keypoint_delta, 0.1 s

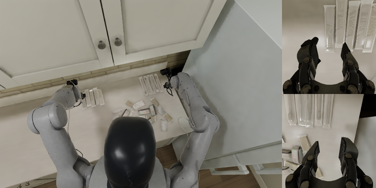R 227 989 598, -15 91 39, 93 0 37, 44. L -433 1016 504, -15 92 37, 96 4 29, 46. Camera 1120, 2 88 47, 100 -2 0

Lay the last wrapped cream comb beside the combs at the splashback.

R500500500496500499505500502 L458493452501496512495500500
